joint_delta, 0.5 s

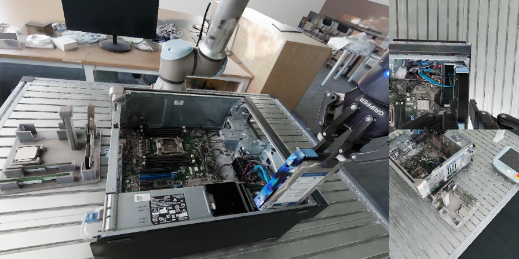R joints 92 -72 73 -90 -95 92, 618 133 306, 0 -8 -100, 100 0 0, 22. Camera 774 -177 505, -70 31 -64, 22 95 22

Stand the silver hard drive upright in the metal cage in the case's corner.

R480480585416529480483
